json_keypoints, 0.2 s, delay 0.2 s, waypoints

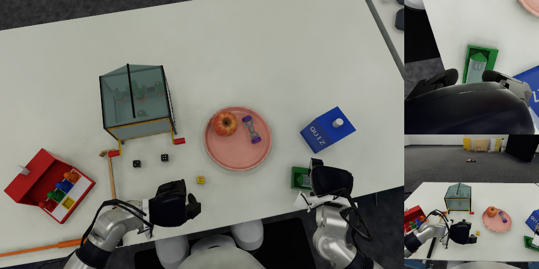R 208 -287 78, 5 -3 -100, 99 -15 5, 36, tips -20 61 131, -21 103 125, -47 35 52. L 247 51 63, 48 -28 -83, -49 -87 1, 36, tips 21 62 133, 18 100 131, 49 36 55. Camera 181 6 755, 30 -5 -95, -18 -98 0
{"right": {"points": [202.6, -284.0, 197.5, 180.6, -282.8, 76.2, 235.9, -291.2, 79.0], "thumb": [-20.0, 61.3, 131.2], "index": [-21.1, 103.1, 125.1], "middle": [-47.4, 34.8, 52.2]}, "left": {"points": [188.9, 84.3, 163.3, 233.0, 26.8, 63.6, 260.3, 75.5, 63.2], "thumb": [21.0, 61.6, 132.6], "index": [18.1, 100.5, 130.6], "middle": [49.1, 36.2, 55.3]}}

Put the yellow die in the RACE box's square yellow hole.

{"right": {"points": [200.4, -301.7, 193.6, 173.0, -296.4, 72.8, 232.9, -312.3, 74.5], "thumb": [-19.9, 61.9, 131.1], "index": [-20.9, 102.4, 124.9]}, "left": {"points": [189.1, 83.4, 163.7, 232.2, 24.0, 63.9, 262.1, 78.2, 63.8], "thumb": [21.0, 62.2, 132.5], "index": [17.9, 99.9, 130.4], "middle": [49.1, 36.2, 55.2]}}
